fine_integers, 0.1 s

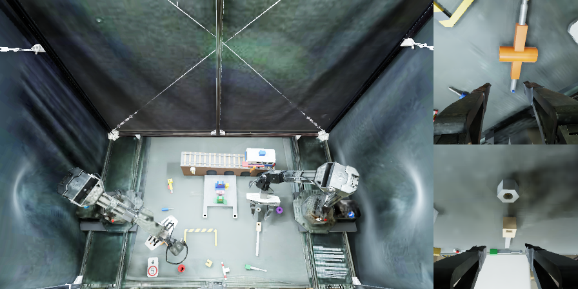R -34 -195 59, -66 9 -75, -11 -99 -2, 46. L -103 246 76, 6 9 -99, -76 65 1, 38. Camera -228 7 1228, 44 0 -90, 0 -100 0
-3416,-19539,5921,-28796,1448,10946,4571,-10319,24558,7619,-12786,27673,893,3810

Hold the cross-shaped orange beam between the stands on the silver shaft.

-3700,-19736,5486,-28842,1695,11231,4516,-11174,24896,7622,-11903,27279,1261,3774
